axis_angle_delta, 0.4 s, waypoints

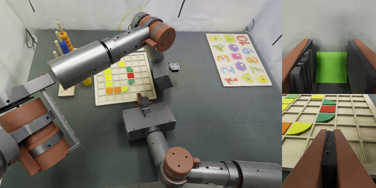R 466 98 28, 92 16 -37, 17 -99 0, 0. L 548 -18 19, 1 -44 -90, -100 -2 -1, 24. Camera 205 163 564, 46 -12 -88, -8 -99 9

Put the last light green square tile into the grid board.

left position: -0.2 0.0 3.1; gripper: 2.0
